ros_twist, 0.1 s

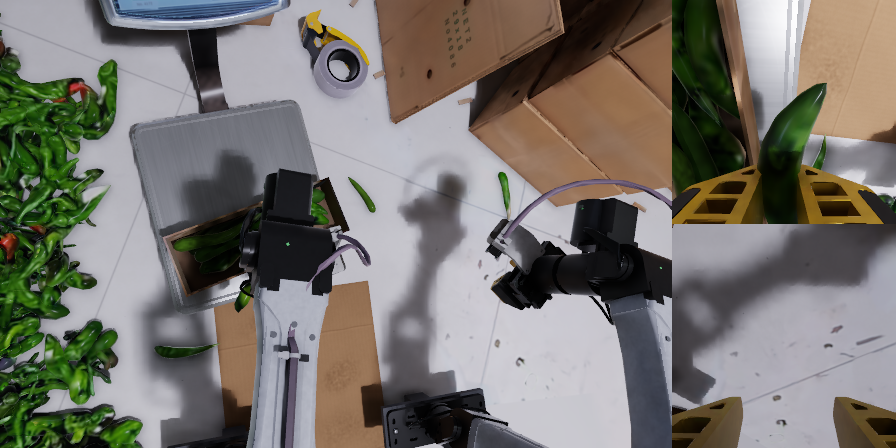R 266 -289 228, 0 0 -100, 66 -75 0, 44. L 300 115 217, -11 -3 -99, -97 -24 11, 13. Camera 314 177 851, 9 -26 -96, -9 -96 25

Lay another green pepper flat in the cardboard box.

right_twist: {linear: {x: 0.000, y: 0.000, z: 0.000}, angular: {x: 0.00, y: 0.00, z: 0.00}}
right_gripper: {position: 0.044}
left_twist: {linear: {x: 0.121, y: 0.079, z: -0.007}, angular: {x: -0.04, y: 0.05, z: 0.08}}
left_gripper: {position: 0.008}
